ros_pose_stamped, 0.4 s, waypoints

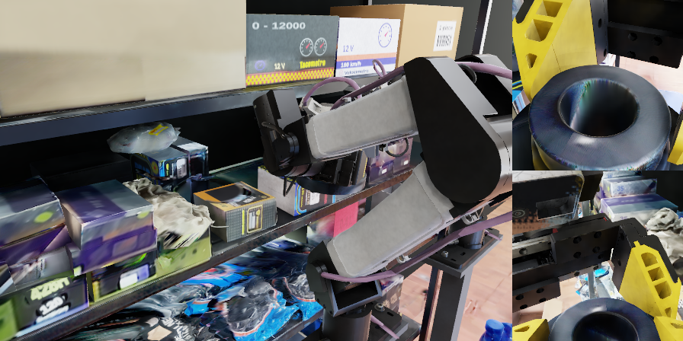R 192 -9 213, 24 97 -12, 97 -24 -1, 52. L 190 7 183, 21 -94 -27, -98 -21 0, 94. Camera -245 586 420, 70 -63 -34, -67 -74 0
right_pose: {position: {x: 0.1922, y: -0.0089, z: 0.2133}, orientation: {x: -0.590, y: -0.458, z: -0.521, w: 0.414}}
right_gripper: {position: 0.0515}
left_pose: {position: {x: 0.1900, y: 0.0071, z: 0.1829}, orientation: {x: 0.621, y: -0.501, z: 0.470, w: 0.378}}
left_gripper: {position: 0.0938}

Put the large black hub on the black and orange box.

right_pose: {position: {x: 0.1914, y: -0.0083, z: 0.2136}, orientation: {x: -0.589, y: -0.459, z: -0.520, w: 0.415}}
right_gripper: {position: 0.0346}
left_pose: {position: {x: 0.1905, y: 0.0075, z: 0.1818}, orientation: {x: 0.624, y: -0.499, z: 0.471, w: 0.375}}
left_gripper: {position: 0.0751}
